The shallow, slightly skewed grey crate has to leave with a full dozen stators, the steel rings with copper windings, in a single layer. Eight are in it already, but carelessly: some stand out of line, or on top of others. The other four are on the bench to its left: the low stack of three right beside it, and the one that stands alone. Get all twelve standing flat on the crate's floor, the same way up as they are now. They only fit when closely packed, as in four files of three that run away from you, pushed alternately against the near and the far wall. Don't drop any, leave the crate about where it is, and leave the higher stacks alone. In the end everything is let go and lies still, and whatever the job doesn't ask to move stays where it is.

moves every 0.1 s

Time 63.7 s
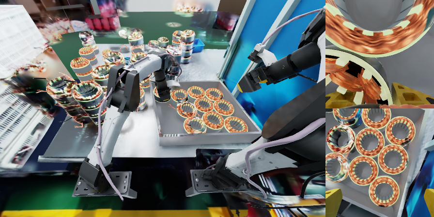C550 R588569344478588542589501546094 L510625378521598497520492402027

L489513511505500500490
L488507512506500500490
L488510512505499499490
L488514512504499500490
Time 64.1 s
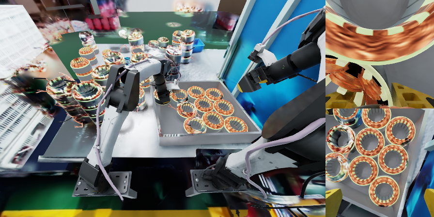C550 R588569344478588542589501546094 L510629378522598499520494402027

L488518511503499501490
L487517511503500501490
L487517511
L487516511
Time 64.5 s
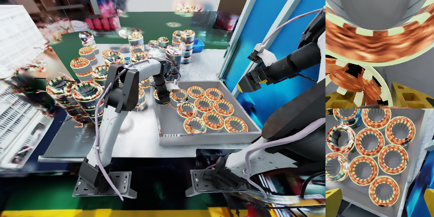C550 R588569344478588542589501546094 L510629378523597500521495402027

L487516510
L487516510
L487516510
L487516511
